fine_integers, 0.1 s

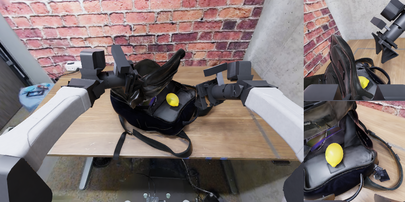R 471 -200 178, 66 37 -65, 48 -88 -2, 74. L 469 62 287, 45 -87 -20, -88 -40 -25, 14. Camera 38 22 641, 69 1 -72, 1 -100 -1
47145,-20036,17751,-25874,-6472,-11878,7400,46942,6161,28705,16495,-13121,15675,1423

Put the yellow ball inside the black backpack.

43851,-22522,19985,-25487,-6926,-11871,7400,43962,1830,26921,16849,-16198,17289,0
